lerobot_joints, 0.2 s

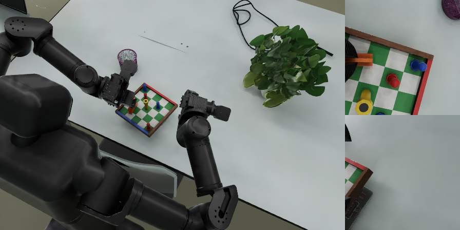R joints 162 -122 -163 -126 -166 -25 -68, 466 -233 163, 40 40 -83, -87 -13 -48, 70. L joints -98 20 -112 -117 157 -16 75, 406 -21 113, 34 1 -94, 6 -100 1, 5. Camera -166 -492 1236, 46 23 -86, 44 -90 0
{"right_j1.pos": 161.8, "right_j2.pos": -121.5, "right_j3.pos": -162.7, "right_j4.pos": -125.6, "right_j5.pos": -166.4, "right_j6.pos": -24.6, "right_j7.pos": -68.1, "right_grip.pos": 74, "left_j1.pos": -97.7, "left_j2.pos": 20.5, "left_j3.pos": -112.0, "left_j4.pos": -117.1, "left_j5.pos": 156.9, "left_j6.pos": -15.9, "left_j7.pos": 74.7, "left_grip.pos": 5}

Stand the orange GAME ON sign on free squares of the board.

{"right_j1.pos": 161.8, "right_j2.pos": -121.5, "right_j3.pos": -162.7, "right_j4.pos": -125.6, "right_j5.pos": -166.4, "right_j6.pos": -24.6, "right_j7.pos": -68.1, "right_grip.pos": 74, "left_j1.pos": -97.8, "left_j2.pos": 20.3, "left_j3.pos": -112.6, "left_j4.pos": -116.9, "left_j5.pos": 156.8, "left_j6.pos": -16.0, "left_j7.pos": 74.4, "left_grip.pos": 0}
